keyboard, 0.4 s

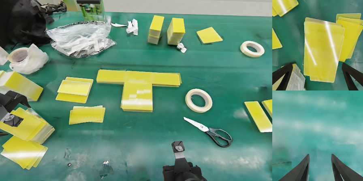R 131 476 -25, -3 94 34, 99 -1 14, 41. L -401 415 120, 1 100 0, -33 1 -94, 96. Base. Camera 525, 2 87 49, 100 -2 0

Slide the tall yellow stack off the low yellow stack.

L> a6 s7
